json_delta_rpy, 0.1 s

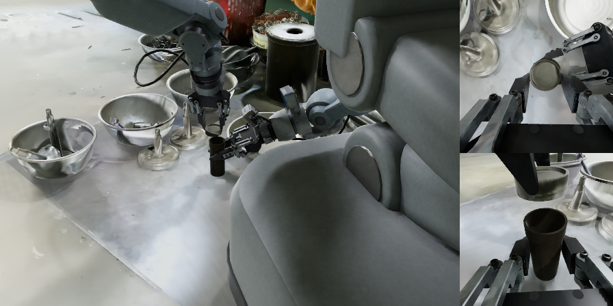R 330 197 58, 19 91 -37, 98 -20 0, 36. L 325 197 136, 27 -15 -95, -48 -88 0, 39. Camera -673 483 730, 80 -26 -54, -31 -95 0

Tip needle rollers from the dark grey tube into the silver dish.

{"right": {"position": {"x": 0.2, "y": -0.8, "z": -0.9}, "rotation": {"roll": 0.0, "pitch": 0.1, "yaw": -0.1}, "grip": 0.24}, "left": {"position": {"x": -2.5, "y": 6.0, "z": 3.2}, "rotation": {"roll": 0.0, "pitch": 0.3, "yaw": 0.9}, "grip": 0.32}}
